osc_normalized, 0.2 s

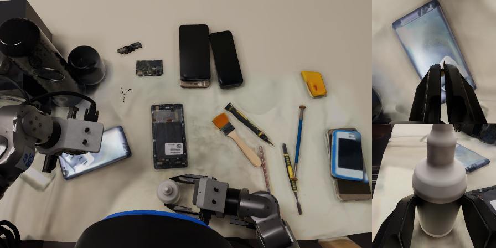R 147 19 48, 10 96 -26, 99 -10 0, 43. L 218 194 64, -3 -30 -95, -100 3 2, 3. Camera 105 -10 703, 27 2 -96, 7 -100 0

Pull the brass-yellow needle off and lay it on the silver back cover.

[0.000, 0.000, 0.000, 0.000, 0.000, 0.000, 0.99, 0.001, -0.003, 0.003, -0.004, -0.005, -0.006, 1.00]
